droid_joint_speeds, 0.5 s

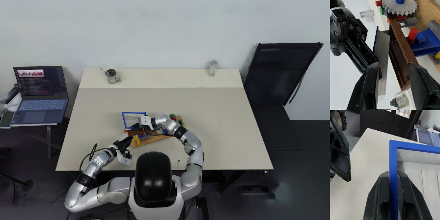R joints -82 -25 58 29 50 6 50, 307 126 199, -10 94 -33, 96 18 22, 7. L joints 18 70 21 -38 24 -19 -24, 252 130 184, 72 -60 -36, -17 34 -92, 30. Camera -180 -18 1068, 57 -2 -82, 0 -100 2

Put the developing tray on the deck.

[0.00, 0.00, 0.01, 0.01, 0.00, -0.01, 0.00, 1.00, 0.00, 0.00, 0.00, 0.00, 0.00, 0.00, 0.00, 0.62]
